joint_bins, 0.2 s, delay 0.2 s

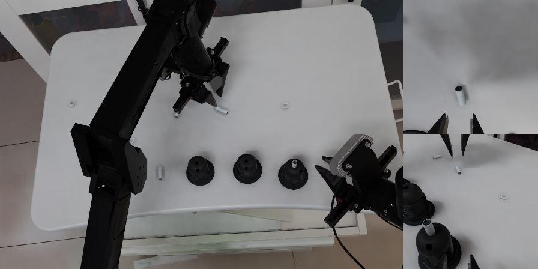R joints 30 73 25 28 -19 -4, 286 -84 69, 60 70 -39, 74 -67 -5, 18. L joints -19 139 147 -90 12 -75, 436 115 46, -11 -21 -97, 85 -52 2, 22. Camera 0 11 849, 40 14 -90, 5 -99 -13

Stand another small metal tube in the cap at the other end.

127 121 135 98 146 136 58 128 128 128 128 128 128 62
